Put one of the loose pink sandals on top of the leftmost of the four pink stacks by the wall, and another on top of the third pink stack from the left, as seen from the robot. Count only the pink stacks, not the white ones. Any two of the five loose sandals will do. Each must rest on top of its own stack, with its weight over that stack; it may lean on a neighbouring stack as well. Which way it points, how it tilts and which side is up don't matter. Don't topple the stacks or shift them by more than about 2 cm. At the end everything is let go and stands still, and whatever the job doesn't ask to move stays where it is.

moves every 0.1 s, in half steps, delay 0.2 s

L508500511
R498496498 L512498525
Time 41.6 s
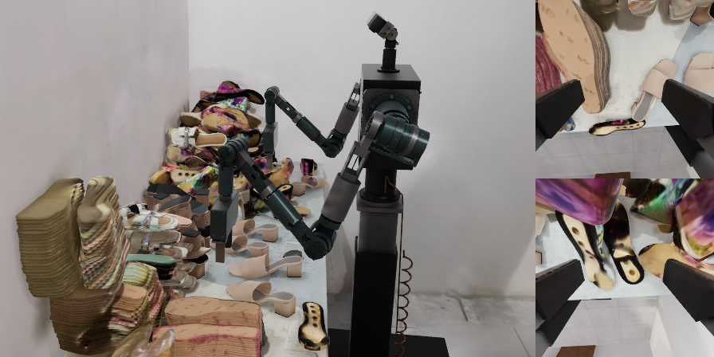C520 R502688804500600501512499599080e567670803 L469683599495600502516499599080e532670584

R498496498 L536500564501498504500
L556502595
L571506613502500498500
L573508615499500494500
L572514617
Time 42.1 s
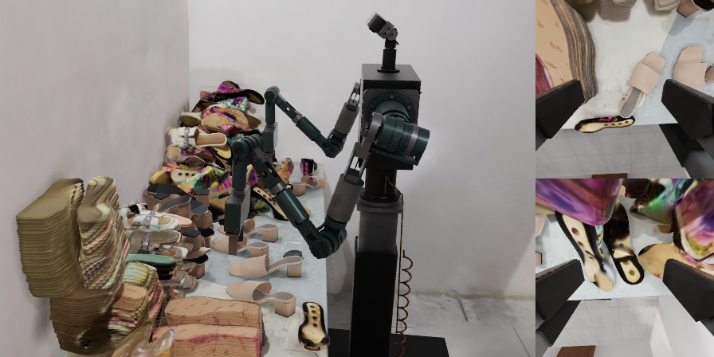C520 R502688804500600501512499599080e567670803 L478684613494600501514499599080e538673592

L572518617502500498500
L573526615503498504496
L571534613501498510500e548518513
L570548607502500512500e547520491
L567558599500500516500
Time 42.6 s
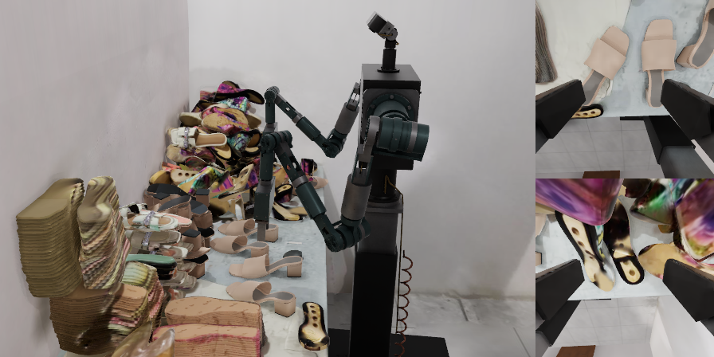C520 R502688804500600501512499599080e567670803 L497689643494600501511500599078e550677607

L556566581499500510500
L546570564
L525548535
L512526514e500502488
L501510506e490500489
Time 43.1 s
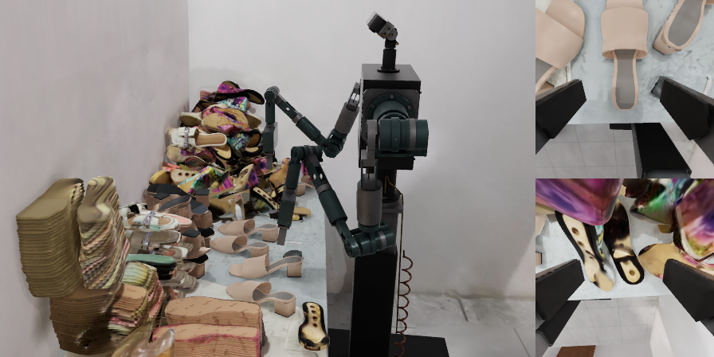C520 R502688804500600501512499599080e567670803 L511704664486599501511501599077e562681605

hold
hold
hold
hold
hold
hold
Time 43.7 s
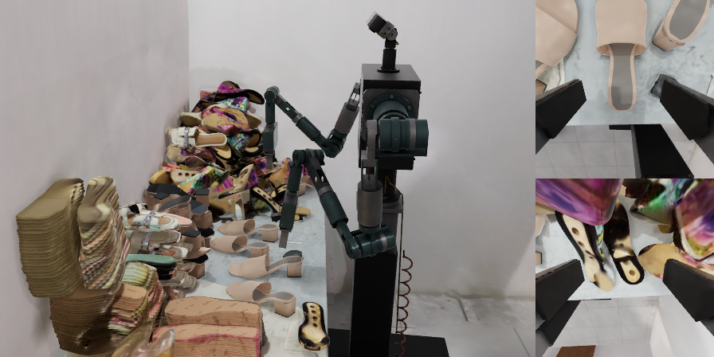C520 R502688804500600501512499599080e567670803 L512706665485599501511501599077e562681604

hold
L500516498
L498534498500498502500
L500564498
L499588496
L501582494
L501566496
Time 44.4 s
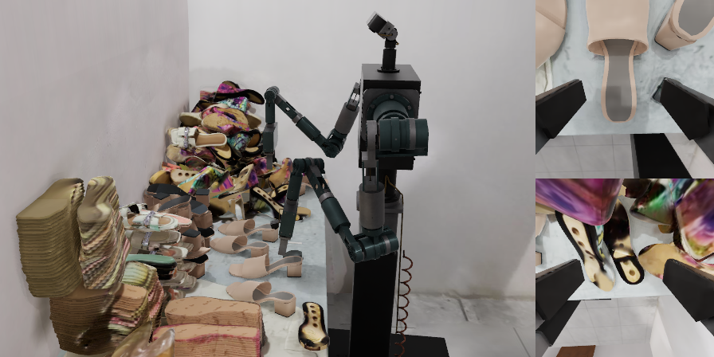C520 R502688804500600501512499599080e567670803 L511716666484599502510500599077e564682600

L500540498
L499520496
L500506500
hold
hold
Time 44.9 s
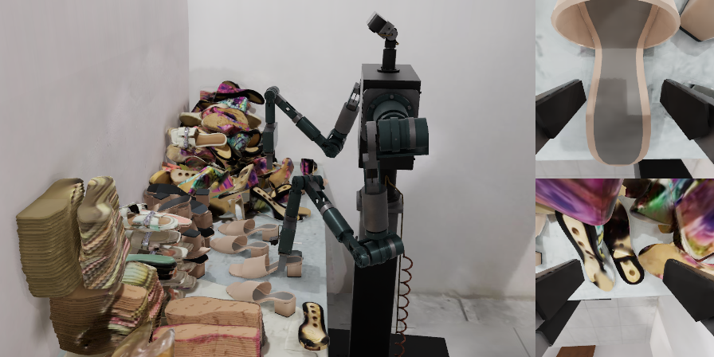C520 R502688804500600501512499599080e567670803 L511727665484599501510501599077e567683596

hold
L500500500500498500460
L500500500500500500460
L500500500500500500460
L500500500500500500460
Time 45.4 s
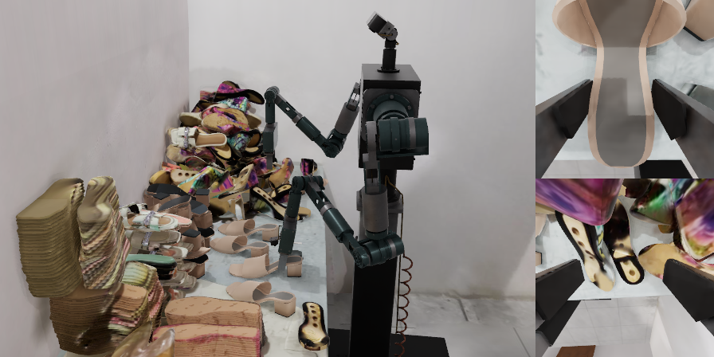C520 R502688804500600501512499599080e567670803 L511728665484599501509501600055e567683596

L500500500500500500460
L500500498500500500460
L500488500
L500474500
L496432501
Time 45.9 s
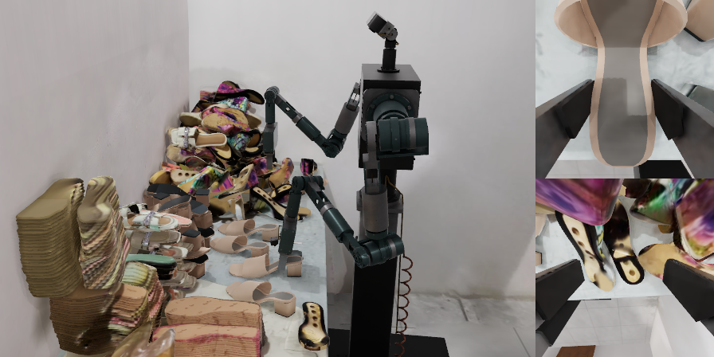C520 R502688804500600501512499599080e567670803 L511727665484599501509501600053e566683596

L492396501
L485376506
L481372507503498504490
L475372508503498506490
L471372506501498506490
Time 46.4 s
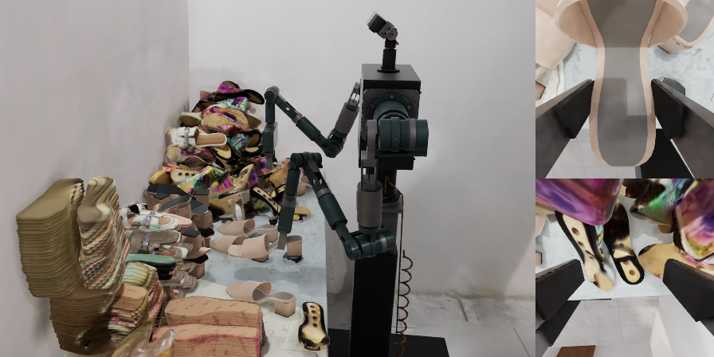C520 R502688804500600501512499599080e567670803 L510705664485599500509501600053e560680605

L453378509
L437384511501498506490e402440551
L415402512501496506490e391434528
L395418511501496506490
L383440513501496506490
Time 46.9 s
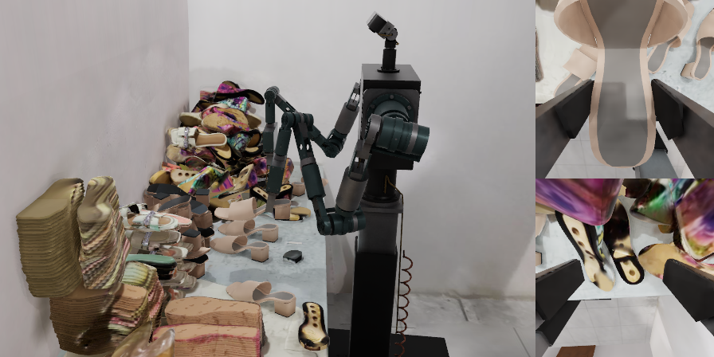C520 R502688804500600501512499599080e567670803 L498674666481598500509502600053e541669619

L377456514499496506490
L374470512499496504490e407430475
L373478515e406424463
L368486507499496504490
L370490511499496504490
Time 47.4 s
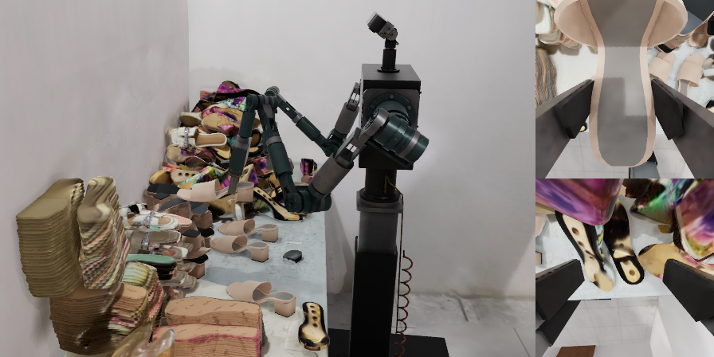C520 R502688804500600501512499599080e567670803 L467663671478598499507502600053e518651621

L372498513e439416485
L375502514e439404485
L392504506499496504490
L414504507
L448504506
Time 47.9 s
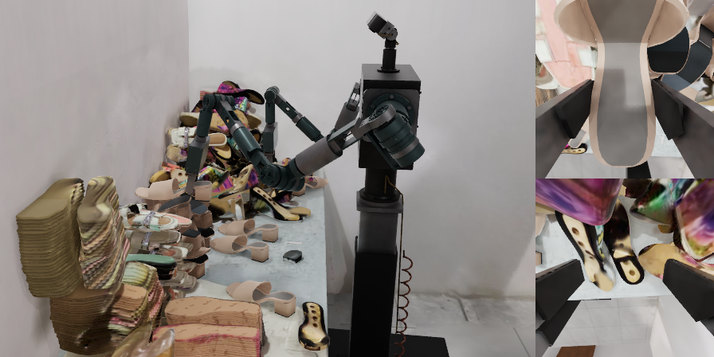C520 R502688804500600501512499599080e567670803 L434664675476597498505503600053e502631617

L476498502e482462490
L492500501e486476486
L493496495
hold
hold
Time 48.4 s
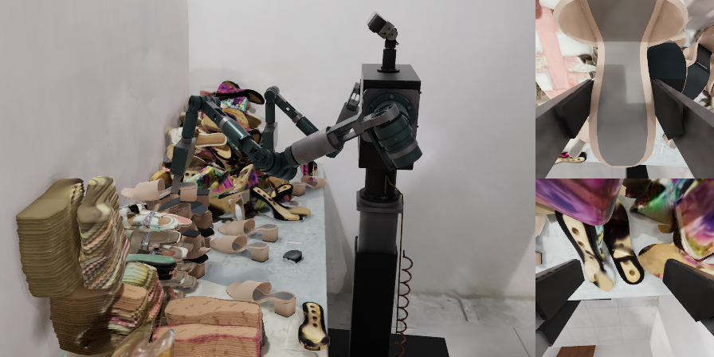C520 R502688804500600501512499599080e567670803 L425665676476597498505503600053e498621617

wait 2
L498510498
L496522499
L494544499
L494558499498498500490e499508490
L495566497e498508488
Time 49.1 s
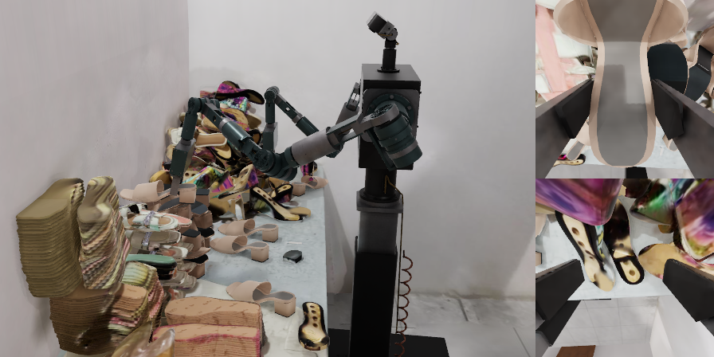C520 R502688804500600501512499599080e567670803 L424667676475597499504502600053e499622617

L495566493
L499560496
L500554498
L500540500
L502530500e497498492
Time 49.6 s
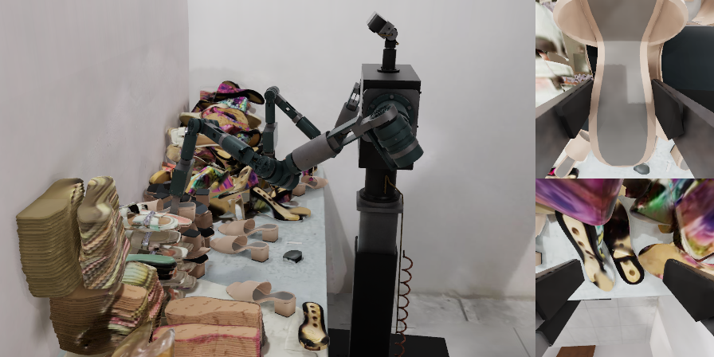C520 R502688804500600501512499599080e567670803 L423684675475597497504504600053e499626615

L502516500e493492491
L497506494
hold
hold
hold
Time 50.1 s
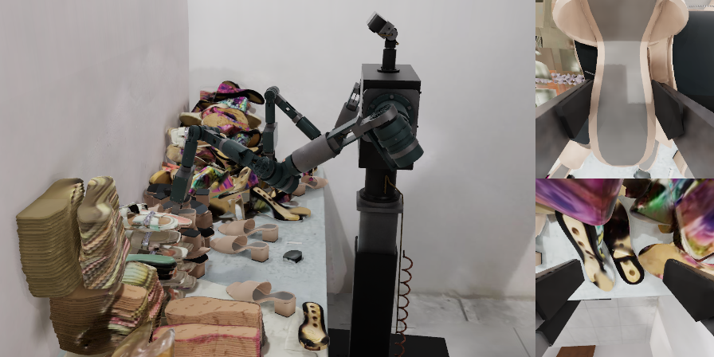C520 R502688804500600501512499599080e567670803 L423688676475597498504503600053e499626614

hold
L500500500500500500514
L500500500500500500514
L500500498500500500509
hold
hold
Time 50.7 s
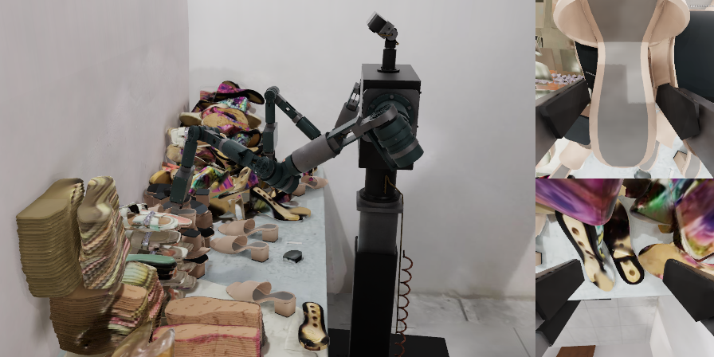C520 R502688804500600501512499599080e567670803 L423689675475597498504503600068e499626614

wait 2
L504486501
L508472503
L516430502
L526392500
L563410519501516510500
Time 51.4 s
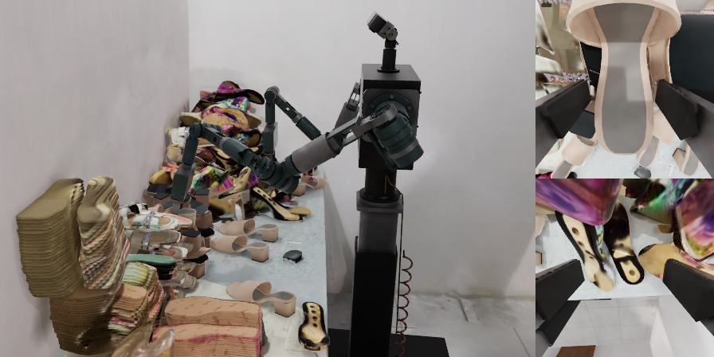C520 R502688804500600501512499599080e567670803 L424684675475597497504504600067e499627612

L600442536505530518500
L623484543507538517500
L626504544507540519500
L623532543507538519505
L621550541509536517505e564602479
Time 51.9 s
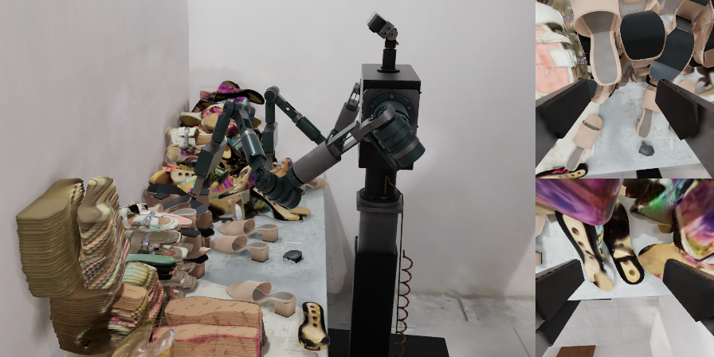C520 R502688804500600501512499599080e567670803 L447667683464593508525502597067e501636605

L608580533508530511500e581612484
L602600534507524507500
L584616524505518505500
L572622520503516506500e600588477
L556614512501510504500e608584490
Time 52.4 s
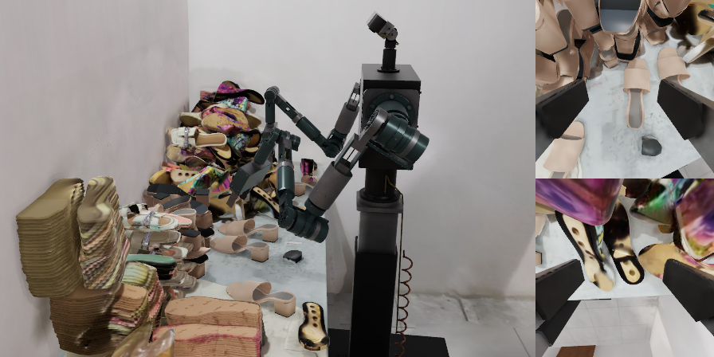C520 R502688804500600501512499599080e567670803 L475684693456586525551501586071e517658598

L552604513502506498500
L529564506
L512532498e553528506
L504512499e544522510
L506506501
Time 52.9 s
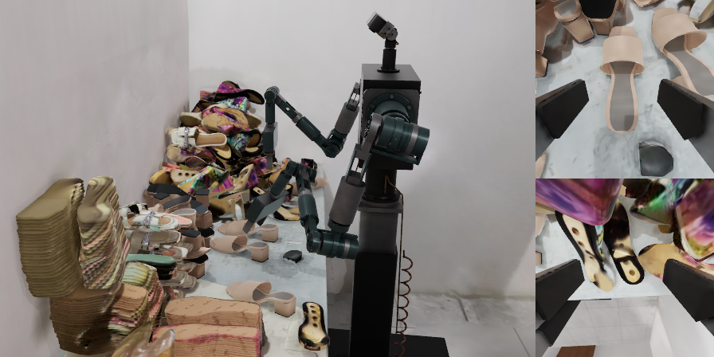C520 R502688804500600501512499599080e567670803 L486708696456585529557501582071e534672594

hold
hold
L496516503502500502500
L492530503
L490560501e548520507
L486580504e565526515
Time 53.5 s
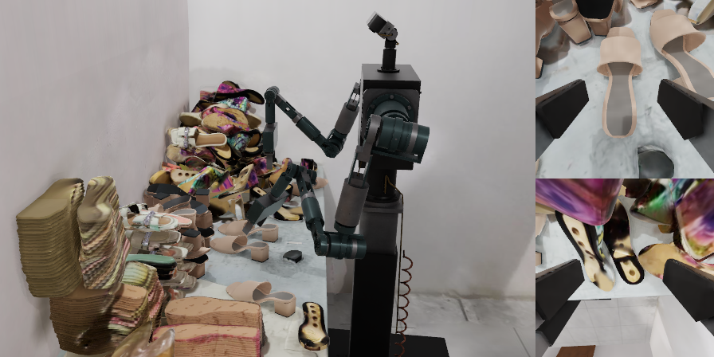C520 R502688804500600501512499599080e567670803 L486710697455584531557500582071e540675595

L496580503
L498566500
L498538500e538512513
L500518500e543512518
L505506503
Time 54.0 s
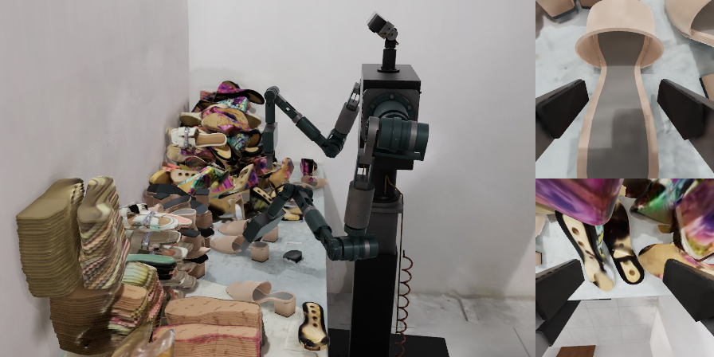C520 R502688804500600501512499599080e567670803 L483727697455584531557501582071e549679596

hold
hold
hold
L500500500500502500460
L500500500500502500460
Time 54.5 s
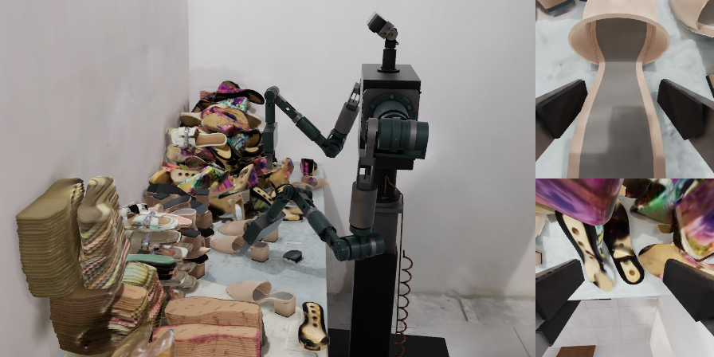C520 R502688804500600501512499599080e567670803 L483728698455584531557500582071e553680598

L498500498500500500460
L500500500500500500460
L500500500500500500460
L509492493
L518482487
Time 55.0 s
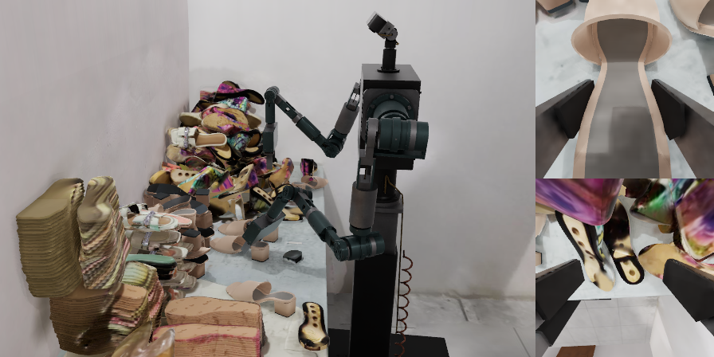C520 R502688804500600501512499599080e567670803 L483728698455584531557500582055e554680598

L542446480
L559412473e556514498
L555386492502504500490e550508525
L548374509
L526364526506502501490
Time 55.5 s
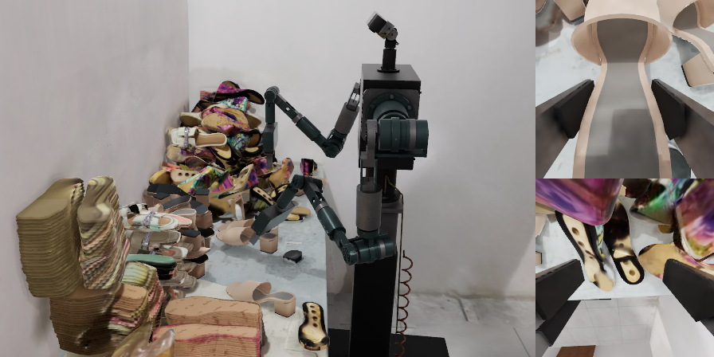C520 R502688804500600501512499599080e567670803 L492715692456585530557501582055e559681598

L513364534506504501490
L482370543
L457376549504504499490
L418398550
L392422548504502501490e384432537
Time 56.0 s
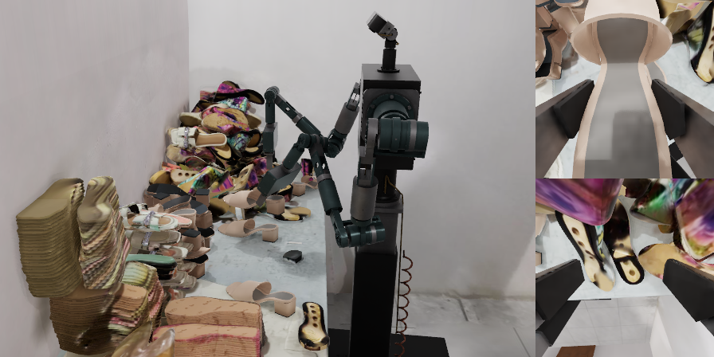C520 R502688804500600501512499599080e567670803 L495682700458584533560498580055e553676615

L375448543e378430508
L364466534502502502490
L363478532
L363486532e411422497
L363494528e412416493
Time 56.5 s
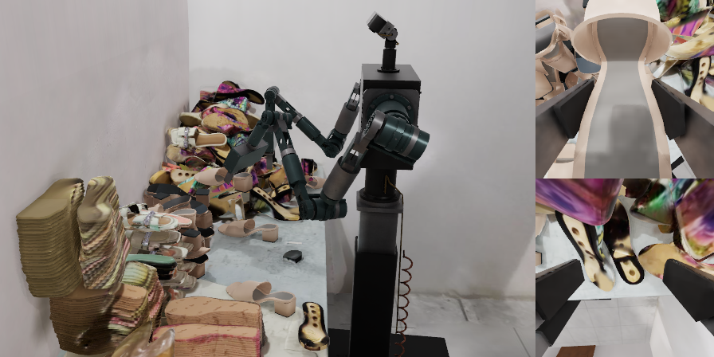C520 R502688804500600501512499599080e567670803 L465668711459583537562496578055e529659624

L361500520500500502490
L385504517
L407504516e450420503
L445500510e456438490
L467496499
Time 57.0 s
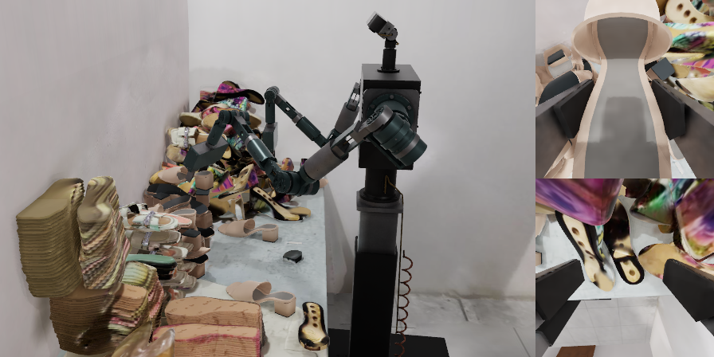C520 R502688804500600501512499599080e567670803 L433669719460583538563495578055e512640626

L488500500
hold
hold
hold
hold
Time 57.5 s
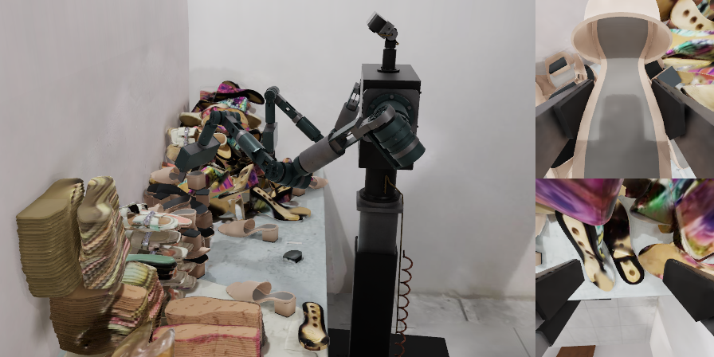C520 R502688804500600501512499599080e567670803 L428670719460583537562495578055e506632625

L496512501
L490524501
L490548501e489494483
L492568499e487498480
L491570493
L495564497
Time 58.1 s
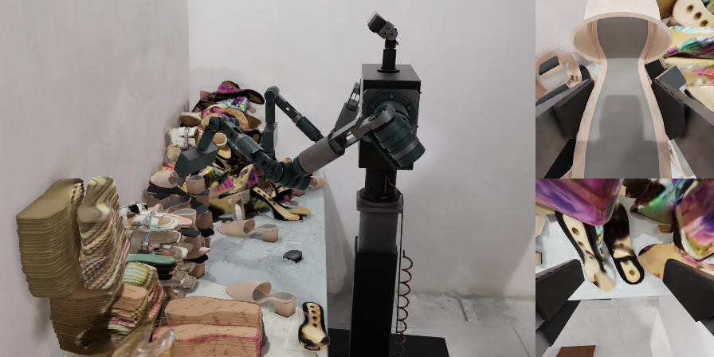C520 R502688804500600501512499599080e567670803 L426676721459583539563495578055e506632624

L500550500
L502536500e495498493
L502520500e493494491
L497508494
hold
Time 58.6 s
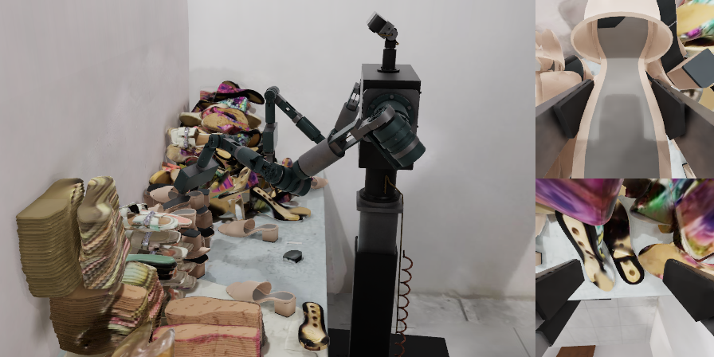C520 R502688804500600501512499599080e567670803 L426689720459583538563495578055e506633623

hold
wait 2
L500502500500500498514
L500502500500500498512
L500502498500500500508
hold
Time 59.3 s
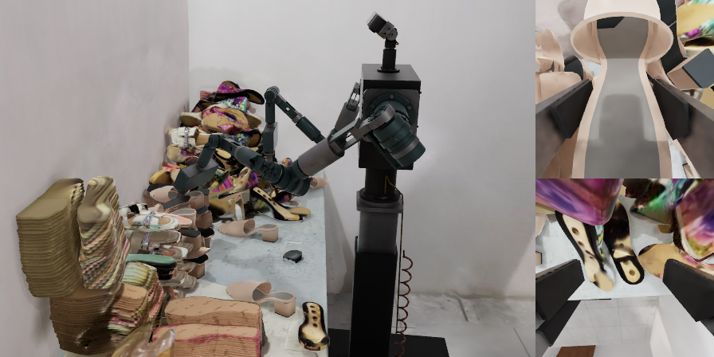C520 R502688804500600501512499599080e567670803 L425689720459583538563495578063e505633622

hold
hold
L504490497
L507478495
L518444485
L527416478
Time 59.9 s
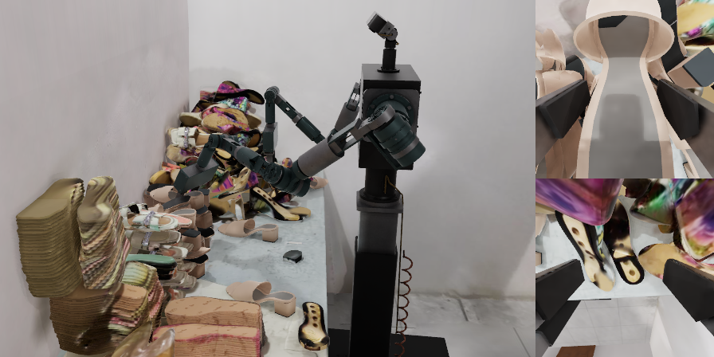C520 R502688804500600501512499599080e567670803 L426688720459583538563495578067e505633621

L544408481
L559412487
L569436500
L572462510
L550482509
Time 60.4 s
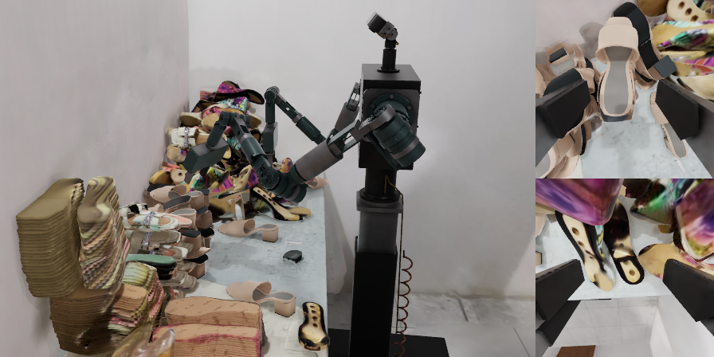C520 R502688804500600501512499599080e567670803 L437668716459583538562495578067e503634615

L525492504
L508498501
hold
hold
hold
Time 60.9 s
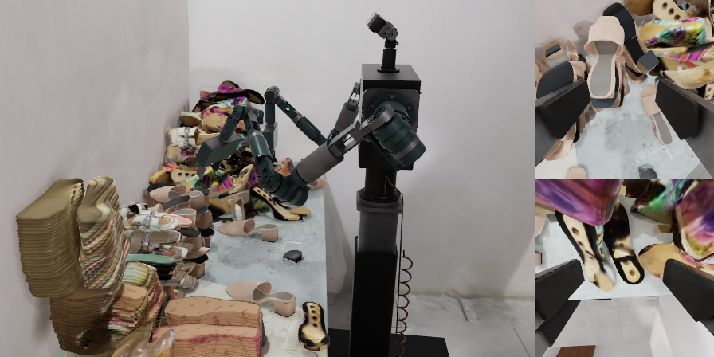C520 R502688804500600501512499599080e567670803 L446664717460583538563495578067e504636614

hold
hold
hold
hold
hold
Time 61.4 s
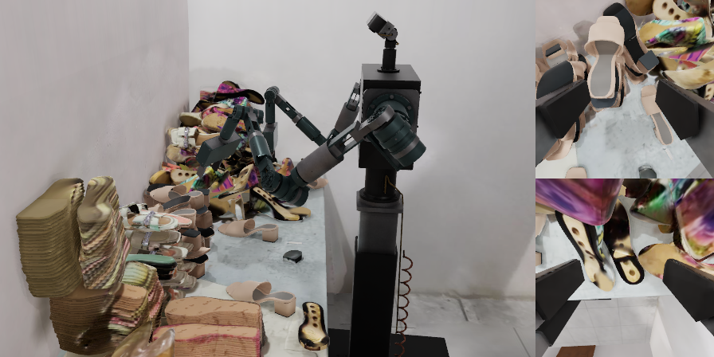C520 R502688804500600501512499599080e567670803 L446664717460583538563495578067e504636614

hold
hold
hold
hold
hold
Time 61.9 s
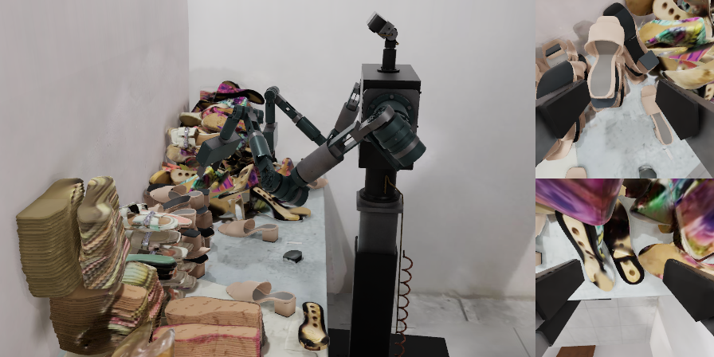C520 R502688804500600501512499599080e567670803 L446664717460583538563495578067e504636614

done
